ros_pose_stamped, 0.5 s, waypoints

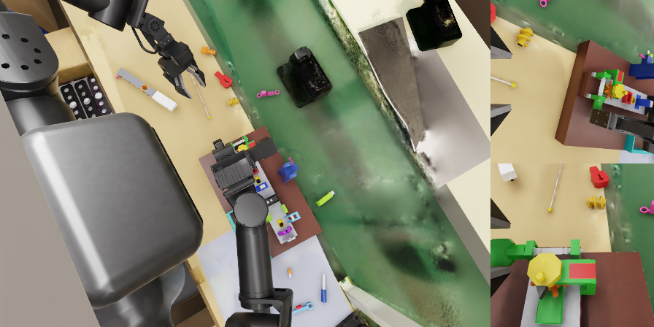R 221 136 109, 1 50 -87, -3 -87 -50, 41. L 239 334 151, 16 -60 -79, -97 -26 1, 47. Camera 192 -67 973, 8 16 -98, 88 -48 0
right_pose: {position: {x: 0.2214, y: 0.1359, z: 0.1086}, orientation: {x: -0.966, y: 0.014, z: -0.002, w: 0.258}}
right_gripper: {position: 0.0414}
left_pose: {position: {x: 0.2386, y: 0.3337, z: 0.1510}, orientation: {x: 0.751, y: -0.574, z: 0.257, w: 0.200}}
left_gripper: {position: 0.0475}

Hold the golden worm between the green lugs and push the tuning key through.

right_pose: {position: {x: 0.2221, y: 0.1326, z: 0.1043}, orientation: {x: -0.968, y: 0.014, z: -0.002, w: 0.249}}
right_gripper: {position: 0.0424}
left_pose: {position: {x: 0.2387, y: 0.3338, z: 0.1511}, orientation: {x: 0.751, y: -0.574, z: 0.257, w: 0.200}}
left_gripper: {position: 0.0470}
